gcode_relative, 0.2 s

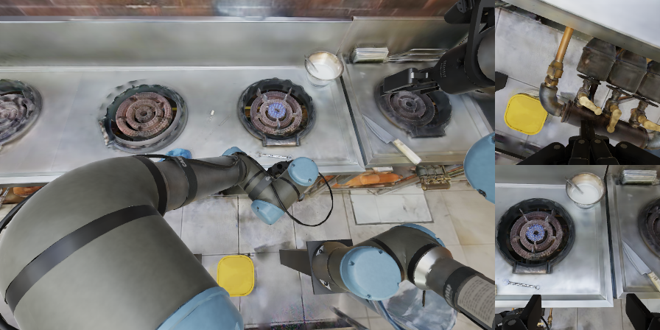R 378 -368 420, 46 -2 -89, 0 -100 2, 87. L 239 -163 -23, 0 1 -100, 37 -93 -1, 0. Camera 73 3 768, 37 -5 -93, -5 -100 3

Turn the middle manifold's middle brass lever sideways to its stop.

T1 G91 G1 X0.0 Y0.0 Z0.0 A0.0 B0.0 C0.0 S87.6
T2 G91 G1 X1.7 Y-11.9 Z0.0
